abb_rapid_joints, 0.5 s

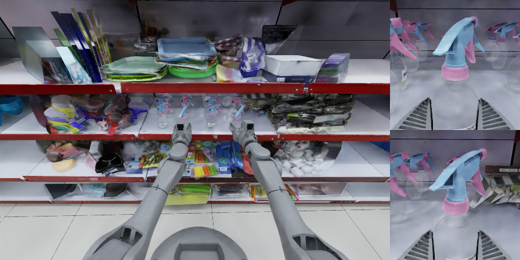R joints -47 -1 0 -89 1 -17 1, 738 -229 58, 96 2 -26, 2 -100 0, 62. L joints 44 -3 17 -83 -3 14 19, 736 96 55, 96 1 -26, 1 -100 -1, 65. Camera 56 27 611, 75 0 -66, 0 -100 0
T_ROB_R: MoveAbsJ [-47.5,-1.2,-0.4,-88.9,1.0,-16.5,0.6], vmax, fine, tool0;
T_ROB_R: g_MoveTo 61.6;
T_ROB_L: MoveAbsJ [44.3,-3.2,17.4,-83.1,-3.3,14.1,18.8], vmax, fine, tool0;
T_ROB_L: g_MoveTo 65.1;

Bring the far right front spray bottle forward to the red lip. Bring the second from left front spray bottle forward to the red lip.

T_ROB_R: MoveAbsJ [-47.6,-1.2,-0.4,-87.8,1.0,-15.2,0.6], vmax, fine, tool0;
T_ROB_R: g_MoveTo 90.2;
T_ROB_L: MoveAbsJ [44.4,-3.3,17.5,-82.6,-3.2,13.3,18.9], vmax, fine, tool0;
T_ROB_L: g_MoveTo 90.2;
